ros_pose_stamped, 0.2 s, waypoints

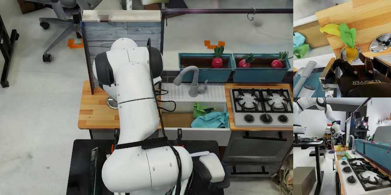R 622 44 48, 34 -6 -94, 17 99 0, 65. Camera -485 -23 1508, 60 3 -80, 5 -100 0
pose: {position: {x: 0.6224, y: 0.0437, z: 0.0478}, orientation: {x: 0.084, y: 0.981, z: -0.014, w: 0.175}}
gripper: {position: 0.0645}

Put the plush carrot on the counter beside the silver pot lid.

pose: {position: {x: 0.6223, y: 0.0440, z: 0.0477}, orientation: {x: 0.085, y: 0.981, z: -0.014, w: 0.175}}
gripper: {position: 0.0600}
